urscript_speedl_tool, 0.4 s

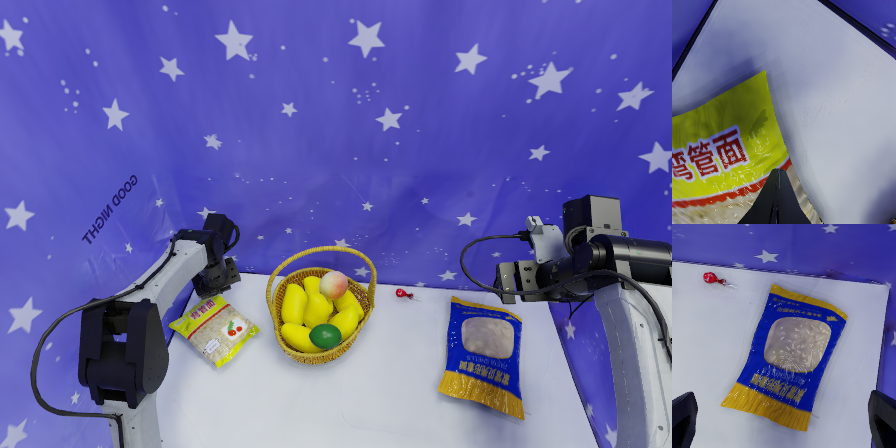R 344 534 365, -1 89 46, 100 -1 3, 98. L -296 748 503, -15 96 22, 87 2 49, 0. Camera 842, 0 71 70, 100 0 0

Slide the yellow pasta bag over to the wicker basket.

speedl(in_tool([0.000, 0.000, 0.000, 0.00, 0.00, 0.00]), a=5) # right
rq_move(0) # right
speedl(in_tool([0.038, 0.031, 0.030, 0.06, 0.18, -0.19]), a=5) # left
rq_move(255) # left
